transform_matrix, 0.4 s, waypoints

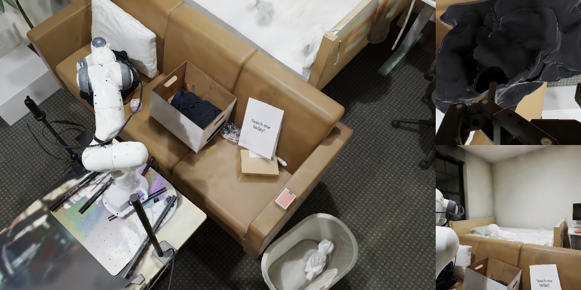R 390 653 308, 3 30 -95, -99 12 1, 88. Camera -217 -725 1993, 35 30 -89, 65 -76 0
matrix: -0.118 -0.992 0.032 0.390 -0.945 0.122 0.304 0.653 -0.306 0.005 -0.952 0.308; gripper: 0.088

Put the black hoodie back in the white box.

matrix: 0.000 -0.998 0.070 0.403 -0.929 0.026 0.368 0.715 -0.369 -0.065 -0.927 0.193
